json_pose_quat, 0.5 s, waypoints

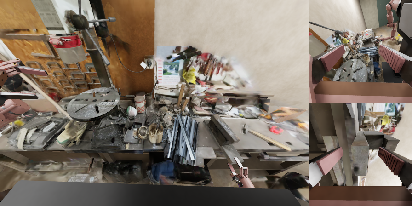R 348 -516 17, 100 4 0, 0 0 100, 80. L 330 345 587, 29 -90 -32, -91 -16 -37, 80. Base. Head 0 41. Camera 60 -3 758, 75 1 -66, 2 -100 1
{"right": {"position": [0.348, -0.516, 0.017], "rotation": [0.488, 0.489, 0.509, 0.513], "gripper": 0.080}, "left": {"position": [0.330, 0.345, 0.587], "rotation": [0.242, 0.550, -0.599, 0.530], "gripper": 0.080}, "base": [0.000, 0.000, 0.000], "head": [-0.001, 0.716]}

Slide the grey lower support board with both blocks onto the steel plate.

{"right": {"position": [0.325, -0.520, 0.018], "rotation": [0.489, 0.485, 0.510, 0.516], "gripper": 0.081}, "left": {"rotation": [0.243, 0.549, -0.599, 0.529], "gripper": 0.081}, "head": [0.000, 0.713]}
